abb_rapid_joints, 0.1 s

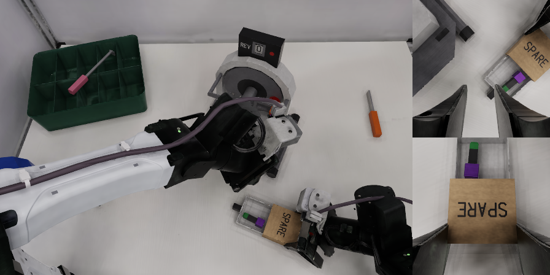R joints 23 59 4 12 -38 -28, 162 -139 22, 30 79 -53, 93 -36 0, 72. L joints -51 99 70 -22 11 10, 249 -46 126, 24 -62 -75, -91 -40 4, 30. Camera -3 6 703, 50 7 -86, 4 -100 -5
T_ROB_R: MoveAbsJ [23.3,58.9,4.0,12.4,-37.5,-28.3], vmax, fine, tool0;
T_ROB_R: g_MoveTo 71.6;
T_ROB_L: MoveAbsJ [-51.2,98.7,70.1,-22.5,11.3,10.2], vmax, fine, tool0;
T_ROB_L: g_MoveTo 30.3;

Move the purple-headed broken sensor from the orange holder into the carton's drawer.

T_ROB_R: g_MoveTo 60.3;
T_ROB_L: MoveAbsJ [-53.9,98.1,76.1,-27.6,-3.2,-4.3], vmax, fine, tool0;
T_ROB_L: g_MoveTo 30.4;
